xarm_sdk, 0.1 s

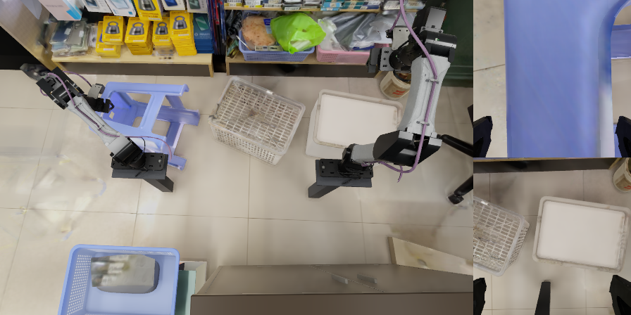R 272 -440 759, 45 0 -89, 0 -100 0, 90. L 355 709 255, 39 -17 -91, -22 -97 9, 89. Camera -284 -1 1507, 29 2 -96, 4 -100 -1
right.set_servo_cartesian([272.0, -439.8, 758.9, 179.8, -26.6, 0.2])
right.set_gripper_position(850)
left.set_servo_cartesian([355.4, 709.0, 255.4, 174.5, -24.4, -10.6])
left.set_gripper_position(843)

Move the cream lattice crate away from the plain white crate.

right.set_servo_cartesian([275.6, -436.2, 751.6, 179.5, -26.3, 1.6])
left.set_servo_cartesian([350.2, 713.2, 269.1, 174.5, -24.1, -11.2])
left.set_gripper_position(847)
